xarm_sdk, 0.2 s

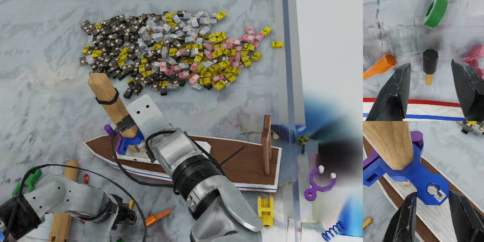R 366 42 103, 54 46 -70, 65 -76 0, 30. L 224 111 13, 17 -1 -99, 5 100 0, 39. Camera 0 -198 717, 53 25 -81, 14 -97 -21
right.set_servo_cartesian([366.2, 42.3, 102.7, -179.6, -45.2, 40.0])
right.set_gripper_position(310)
left.set_servo_cartesian([224.2, 111.3, 13.4, 179.9, 9.8, 177.3])
left.set_gripper_position(403)

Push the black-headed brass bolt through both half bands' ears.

right.set_servo_cartesian([366.1, 42.2, 102.7, -179.5, -45.2, 40.0])
right.set_gripper_position(0)
left.set_servo_cartesian([225.1, 110.2, 8.7, 179.9, 9.9, 176.9])
left.set_gripper_position(418)
